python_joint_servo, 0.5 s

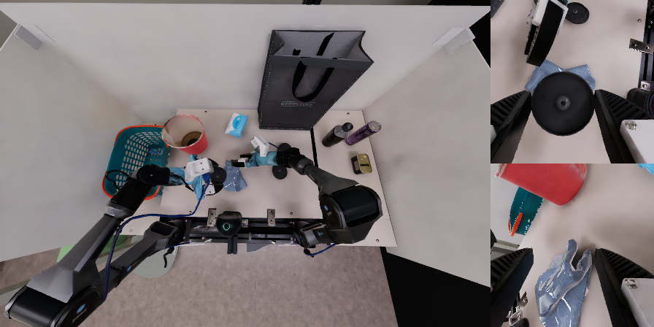R joints 16 106 -51 88 52 -80, 309 11 78, 12 87 -48, 55 -46 -70, 73. L joints -16 69 -46 -41 56 76, 218 88 144, 16 -62 -77, -96 -29 3, 72. Camera 110 -25 690, 28 0 -96, 1 -100 0
right.servo_j([0.281, 1.852, -0.887, 1.544, 0.915, -1.404])
right.gripper.move(0.073)
left.servo_j([-0.280, 1.208, -0.803, -0.712, 0.977, 1.318])
left.gripper.move(0.072)

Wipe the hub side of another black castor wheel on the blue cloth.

right.servo_j([0.326, 1.746, -1.082, 1.580, 1.013, -0.871])
right.gripper.move(0.094)
left.servo_j([-0.171, 1.098, -0.828, -1.015, 0.965, 1.183])
left.gripper.move(0.055)
